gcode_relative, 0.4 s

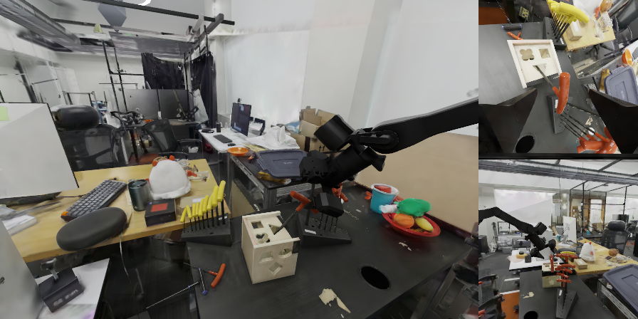R 549 81 266, 61 0 -79, 60 -66 46, 86. Camera 327 526 539, 71 -61 -35, -65 -76 1

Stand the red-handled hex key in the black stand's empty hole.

G91 G1 X-0.3 Y-0.4 Z0.0 A0.0 B0.1 C0.0 S86.0
